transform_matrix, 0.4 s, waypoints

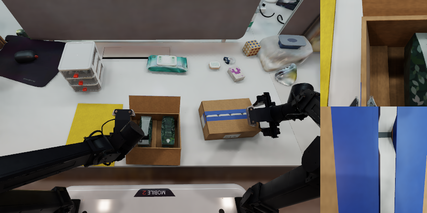R 327 -406 48, 31 27 -91, 94 6 34, 88. L 264 116 63, 66 -1 -75, -2 -100 -1, 4. Camera 0 -4 704, 50 -1 -86, -1 -100 1
right matrix: -0.149 0.938 0.313 0.327 0.962 0.064 0.265 -0.406 0.229 0.341 -0.912 0.048; gripper: 0.088
left matrix: 0.750 -0.024 0.662 0.264 -0.024 -1.000 -0.009 0.116 0.662 -0.009 -0.750 0.063; gripper: 0.004

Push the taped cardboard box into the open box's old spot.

right matrix: -0.144 0.940 0.308 0.326 0.954 0.049 0.296 -0.376 0.264 0.337 -0.904 0.050
left matrix: 0.751 -0.025 0.660 0.264 -0.024 -1.000 -0.011 0.116 0.660 -0.007 -0.751 0.063; gripper: 0.000
